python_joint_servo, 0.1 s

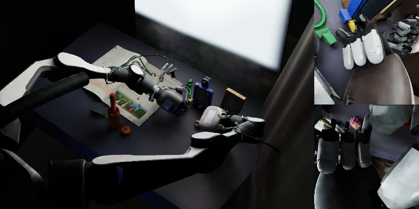R joints -40 -91 140 -84 80 -26, 506 -234 19, -16 -3 -99, -15 -99 6, 66, tips 19 115 76, 22 25 84, 9 71 10, 26 66 -2, 39 65 -17. L joints 34 -103 119 86 -44 73, 589 -18 19, 52 7 -85, -13 -98 -16, 32, tips 37 -93 77, 35 -30 81, 25 -66 19, 40 -65 2, 52 -63 -12. Camera -208 -462 1119, 51 36 -79, 58 -82 0
right.servo_j([-0.694, -1.596, 2.451, -1.470, 1.398, -0.447])
right.gripper.move(0.066)
right.move_thumb(0.019, 0.115, 0.076)
right.move_index(0.022, 0.025, 0.084)
right.move_middle(0.009, 0.071, 0.010)
right.move_ring(0.026, 0.066, -0.002)
right.move_little(0.039, 0.065, -0.017)
left.servo_j([0.592, -1.793, 2.076, 1.503, -0.773, 1.268])
left.gripper.move(0.032)
left.move_thumb(0.037, -0.093, 0.077)
left.move_index(0.035, -0.030, 0.081)
left.move_middle(0.025, -0.066, 0.019)
left.move_ring(0.040, -0.065, 0.002)
left.move_little(0.052, -0.063, -0.012)

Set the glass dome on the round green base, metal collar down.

right.servo_j([-0.695, -1.597, 2.451, -1.472, 1.394, -0.447])
right.gripper.move(0.028)
right.move_thumb(0.020, 0.111, 0.076)
right.move_index(0.022, 0.027, 0.084)
left.servo_j([0.590, -1.796, 2.076, 1.505, -0.771, 1.266])
left.gripper.move(0.000)
left.move_thumb(0.037, -0.086, 0.075)
left.move_index(0.036, -0.036, 0.079)
